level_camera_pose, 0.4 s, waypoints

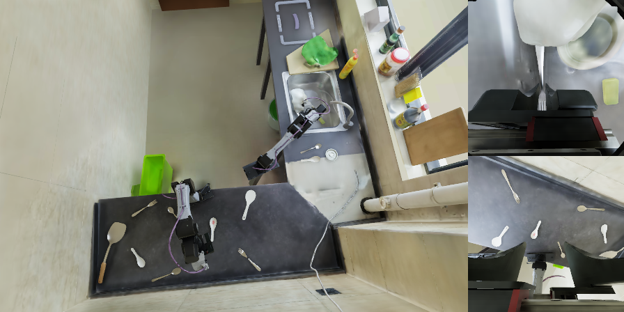R -168 1308 -113, 19 87 -46, -92 0 -39, 87. L 514 1775 739, -20 89 41, 97 12 21, 13. Camera 1632, 0 97 26, 100 0 0
R458827222519587454408500461087 L629944435480589541597512521013

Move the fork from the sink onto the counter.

R458827222520586454408500461087 L634935435486589543598505522000
